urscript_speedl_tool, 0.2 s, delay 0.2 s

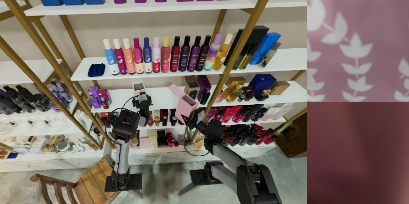R 196 624 447, -62 1 79, 79 0 62, 52. L -113 687 665, -27 2 96, 96 1 27, 97. Camera 735, -1 75 66, 100 2 0

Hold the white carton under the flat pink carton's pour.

speedl(in_tool([0.000, 0.000, 0.000, 0.00, 0.00, 0.00]), a=5) # right
rq_move(156) # right
speedl(in_tool([0.005, -0.001, 0.000, 0.01, 0.04, -0.01]), a=5) # left
rq_move(75) # left
